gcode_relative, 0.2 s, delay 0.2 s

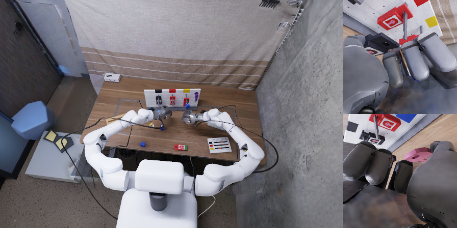R 587 -138 170, 71 7 -70, 11 -99 0, 39, tips -24 -140 237, -22 -185 237, -4 -138 138, 19 -142 130, 32 -145 124. L 625 39 163, 86 8 -50, 9 -100 -1, 42, tips -51 142 230, -50 193 231, -18 138 131, 4 142 127, 23 145 123. Camera -184 -41 1394, 54 2 -84, 7 -100 2

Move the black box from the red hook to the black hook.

T1 G91 G1 X0.0 Y0.0 Z0.0 A0.0 B0.0 C0.0 S0.0
T2 G91 G1 X-2.5 Y16.9 Z0.5 A0.0 B0.0 C0.0 S0.0
